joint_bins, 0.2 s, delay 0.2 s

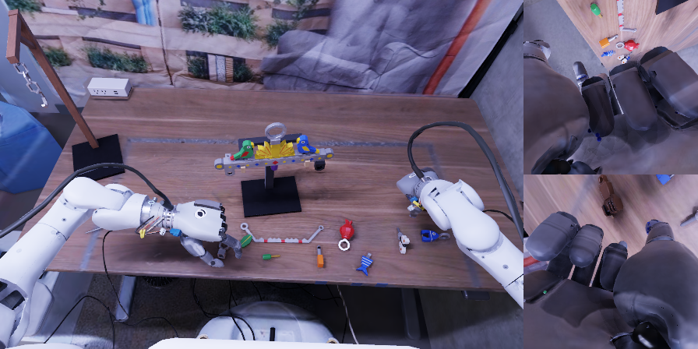R joints -52 -65 -21 -115 -58 -7 51, 523 -376 78, -2 -47 -88, -100 2 1, 37, tips -52 -141 240, -48 -186 240, -19 -135 143, 4 -133 146, 21 -137 140. L joints 37 54 30 -86 58 -78 19, 325 106 118, -5 -38 -92, 38 -86 33, 35, tips -82 144 217, -82 188 217, -35 141 113, -14 141 110, 7 145 107. Camera 30 10 881, 58 4 -81, 6 -100 0

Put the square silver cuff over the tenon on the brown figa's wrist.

138 136 119 145 114 124 129 107 128 128 128 128 128 128 128 128 128 128 128 128 128 128 128 126 126 127 121 149 126 135 101 128 128 128 128 128 128 128 128 128 128 128 128 128 128 128
